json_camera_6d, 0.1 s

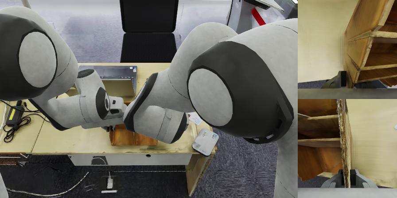R 36 130 842, -19 55 81, 98 9 17, 6. L -159 124 849, 18 73 66, 98 -15 -10, 6. Camera 807, 1 -65 -76
{"right": {"position": [0.036, 0.130, 0.842], "rotation": [-0.021, -0.829, 0.558, 0.982, 0.087, 0.166], "gripper": 0.006}, "left": {"position": [-0.159, 0.124, 0.849], "rotation": [-0.025, -0.663, 0.748, 0.983, -0.151, -0.101], "gripper": 0.006}}

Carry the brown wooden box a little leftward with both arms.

{"right": {"position": [0.030, 0.132, 0.847], "rotation": [-0.017, -0.828, 0.560, 0.984, 0.087, 0.158], "gripper": 0.001}, "left": {"position": [-0.167, 0.122, 0.850], "rotation": [-0.011, -0.665, 0.747, 0.986, -0.131, -0.102], "gripper": 0.002}}
